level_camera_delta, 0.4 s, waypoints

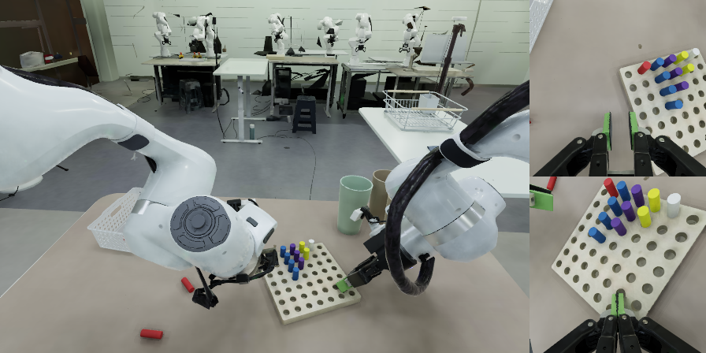R 182 534 478, -65 76 7, 53 38 76, 0. L -23 497 484, 15 80 58, 98 -19 2, 24. Camera 565, 1 48 88, 100 -1 0

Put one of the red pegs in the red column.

L466499501478488497500
